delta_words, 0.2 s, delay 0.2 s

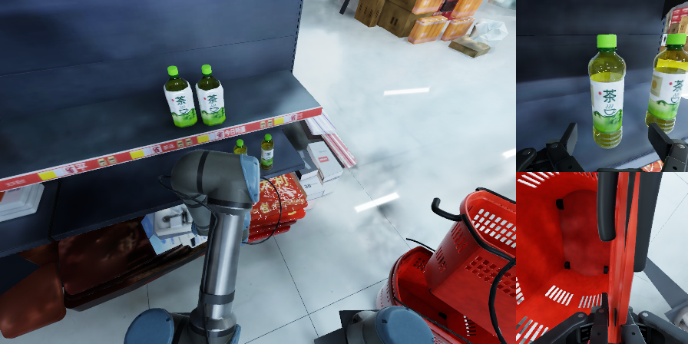R 825 700 171, -21 97 12, -61 -4 -79, 8. L -50 867 700, -2 26 96, 100 0 2, 88. Camera 1517, 2 78 63, 100 -3 0

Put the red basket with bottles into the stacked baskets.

R down 18 tipaway 0 close 8 L right 0 tipaway 0
